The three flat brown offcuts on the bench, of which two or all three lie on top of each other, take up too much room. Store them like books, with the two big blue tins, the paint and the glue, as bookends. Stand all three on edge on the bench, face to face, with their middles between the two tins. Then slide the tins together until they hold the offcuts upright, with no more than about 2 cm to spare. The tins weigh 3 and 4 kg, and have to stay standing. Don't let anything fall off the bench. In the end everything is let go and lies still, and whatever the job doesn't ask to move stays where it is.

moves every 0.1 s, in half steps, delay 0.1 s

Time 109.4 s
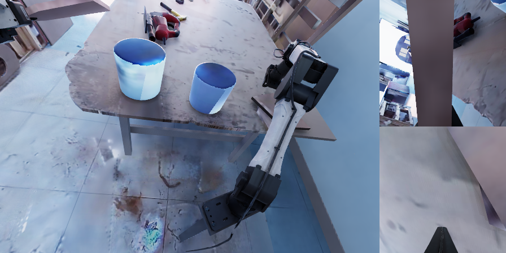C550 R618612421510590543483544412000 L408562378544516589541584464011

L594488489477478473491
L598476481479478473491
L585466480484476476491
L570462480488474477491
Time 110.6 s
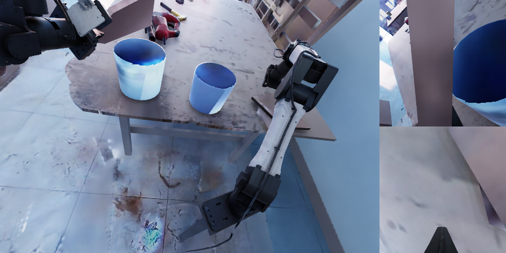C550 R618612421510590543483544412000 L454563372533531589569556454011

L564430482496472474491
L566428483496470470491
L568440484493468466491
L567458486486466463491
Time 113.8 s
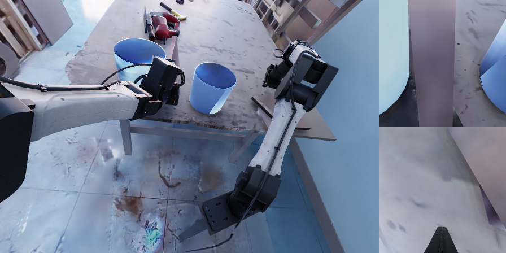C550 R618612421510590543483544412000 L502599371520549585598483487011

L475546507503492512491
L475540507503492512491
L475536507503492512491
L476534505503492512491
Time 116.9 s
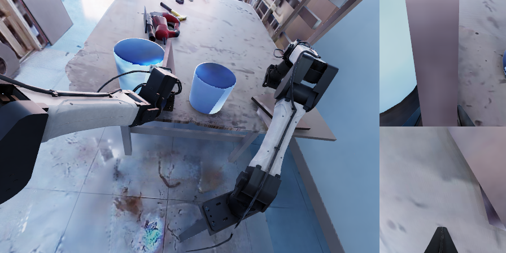C550 R618612421510590543483544412000 L498606371512550585599490492024

L508488506506502496500
R500514500 L508480492506502496500
R502528501 L503476477504502495500
R502540501 L498466454
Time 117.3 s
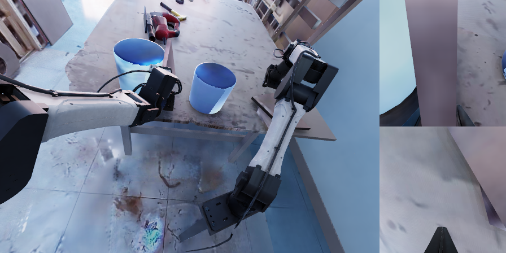C550 R618613421510590543483544412000 L497607371512550586599490492024

R502548501 L493442436
R503548503 L487406431506506496500
R503550503 L485388430509508495500
R504556480493502501500 L478394440509510495500
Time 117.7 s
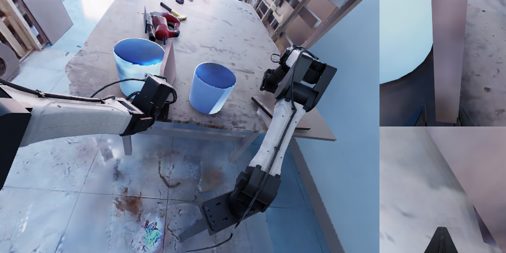C550 R618618421510590543483544412000 L493607360512554583599492491024

R505564454483502504500 L473412447505514498500
R505560443481504505500 L475436457503514499500
R512558422477504503500 L475450457501516503508
R517564396470506504500 L466454459499514502508
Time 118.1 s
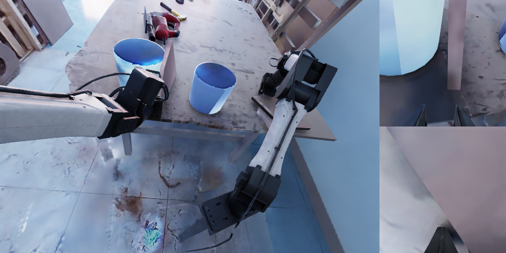C550 R618622419510590543482544412000 L489599352515555582599492487028

R520570380463508504500 L462452462499512502500
R523570373463508506500 L453444458499512502505
R522570364463508506500 L449444447498514504500
R520572374462508507500 L465454456498512504507
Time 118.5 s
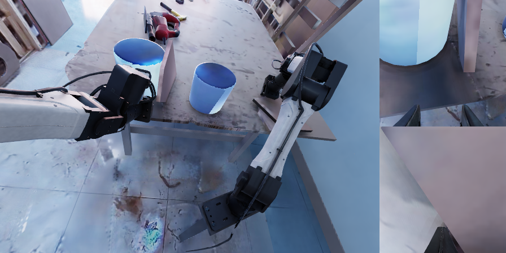C550 R620621414510589545483546413000 L481596347516557580599494484036

R520574369462508507500 L462458453498514504505
R517574366460506507500 L459462449498514504500
R509574375460506507500 L464474452496512505505
R510576367459508508500 L460464452498512504505
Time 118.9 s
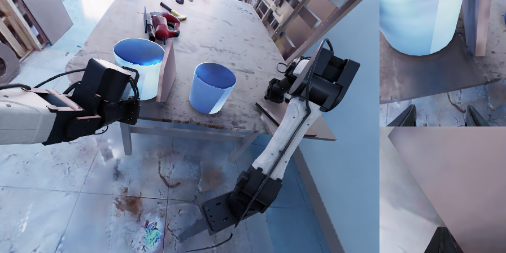C550 R623620408511588546483547414000 L474594340517560578598496482043

R511576361459508508500 L459460449498514504500
R507578368459508508500 L466472453497514503500
R504578380457508509500 L481474470499510502500
R500582391457508509500 L478474464499512502500
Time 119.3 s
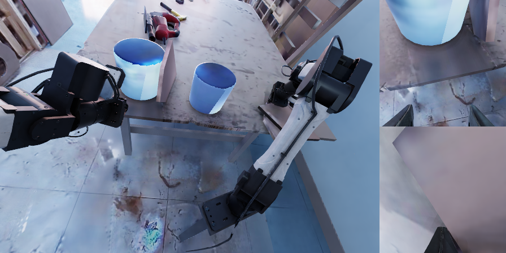C550 R625619403511587547483549414000 L468591336518561577598496479045

R494582393457508509500 L462478446496514505500
R496560413466506507500 L448470438497512503500
R498538436475504507500 L450460445501512503500
R499518456482502505500 L460464452502512501500
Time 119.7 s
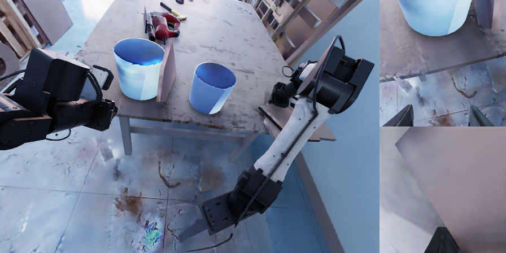C550 R625619403511587548484549414000 L460588330519563576597498477045

R501490459488502503500 L464476452499512502500
R502460461493502501500 L463482449497512503500
R503448464496502500500 L470482454498510504500
R505436450508502497500 L470480454499510502500
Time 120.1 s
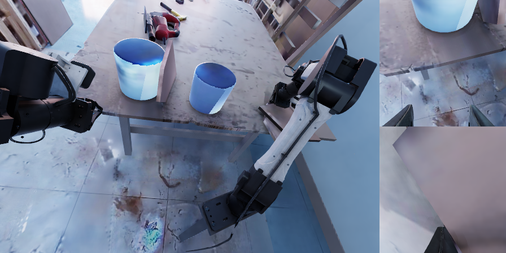C550 R625617401510588547482548414000 L455585325520563575597498476045

R504430445519500491500 L470480454499510502500
R498440429523498493500 L469484456499510502500
R501442433526496490500 L474484460499510502500
R500450435526496490517 L486488468499510502500
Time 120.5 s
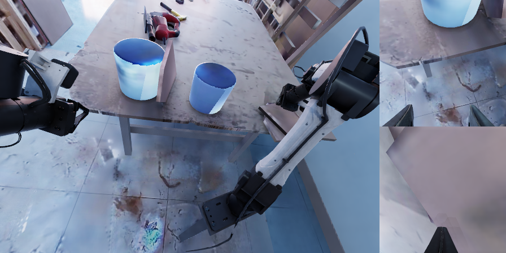C550 R625609387512585551480553417000 L448583320520564574597499475045

R494458434524496491517 L493492471499510502500
R492460438522496490513 L498494475500510500500
R492458438522494490515 L499494478500508500500
R496456435524494489515 L499492482501506498500
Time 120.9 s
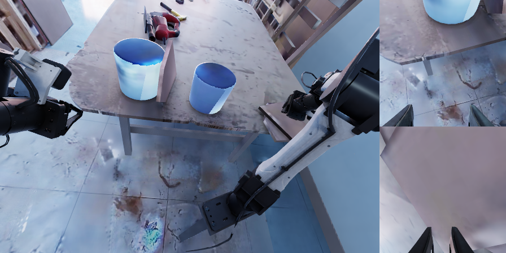C550 R624605374514581557479559422023 L447583319521565573596499474045

R496464455520494489508 L503492484503506499500
R497466453522494490514 L502490486503506499500
R496468450523494488513 L502490486503506499500
R492474433528494486522 L503490488503506499500
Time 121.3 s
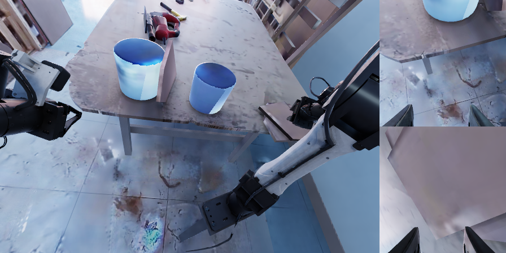C550 R624601364517576563479565427040 L447582318521565573596499473045

R498474425530494482516 L503494493
R506482431535494476527 L502502496
R512488438539492471519 L501504498
R523492451541496466516 L498504499
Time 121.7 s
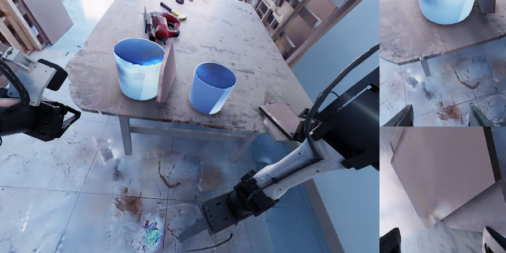C550 R624601349522567571480574436072 L447581317523564574596499471045

R535486465545498461506
R535498480541500466500
R531512485536504472500
R518512495526500481500
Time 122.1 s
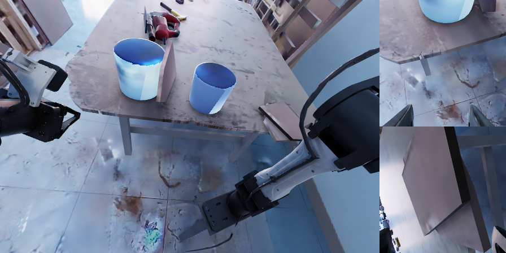C550 R629606340533551580485586452082 L447581317523564573596499470045

R510516507526500485500
R512510516526500485500
R508520517524500489500
R503506512519500491500
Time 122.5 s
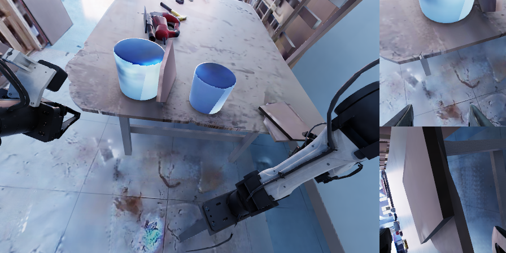C550 R629614339535544583483590459082 L447581317523564573596499470045

R507490518516498488500
R509484524515498487500
R504496526510496491500
R500502526507496494500
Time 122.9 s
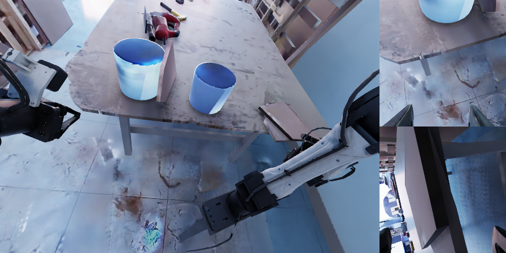C550 R631615341537539585484592464082 L447581317523564573596499470045

R502498525507498494500
R506498522505498493500
R508500521505500493500
R510500517503500493500
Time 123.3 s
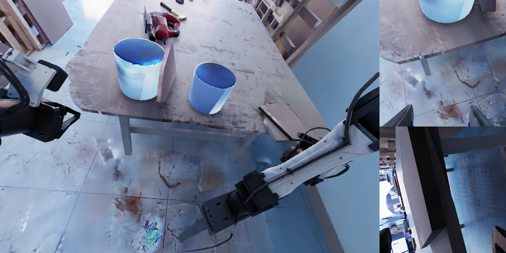C550 R630616344535538586484593466082 L447581317523564573596499470045

R510498513503500493500
R508494508503500493500
R506494507503500493500
R504494506502500495500
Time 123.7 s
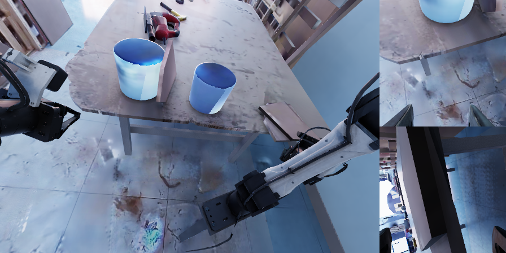C550 R631616345535537586485593467082 L447581317523564573596499470045

R504496506
R503496503
R503498503
hold
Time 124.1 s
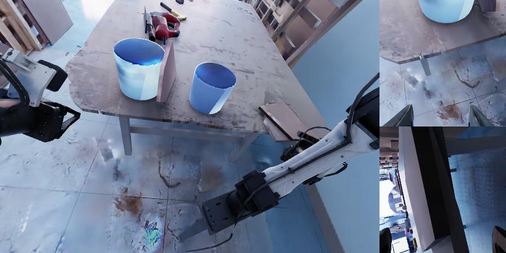C550 R631616345536535586486593467082 L447581317523564573596499470045

hold
hold
hold
R501500512500506500500
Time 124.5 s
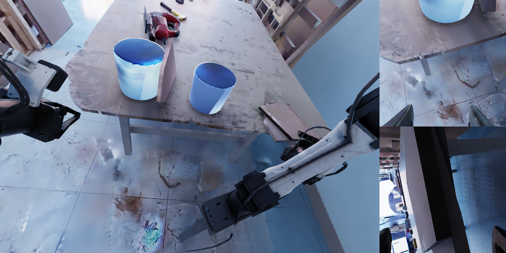C550 R631616346536535586487594468082 L447581317523564573596499470045

R502498525500512500500
R508502541500510500500
R518504545500508500500
R530506541500508500496
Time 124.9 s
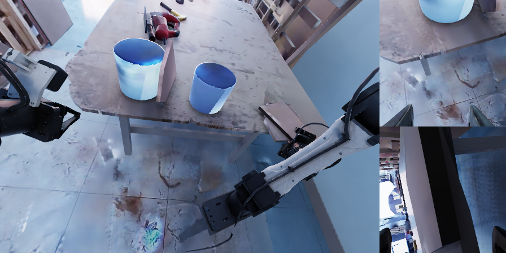C550 R630616351537535586486594468082 L447581317523564573596499470045

R530508537500508500500
R522508525499506502490
R514508517499506502492
R510504507499504502467
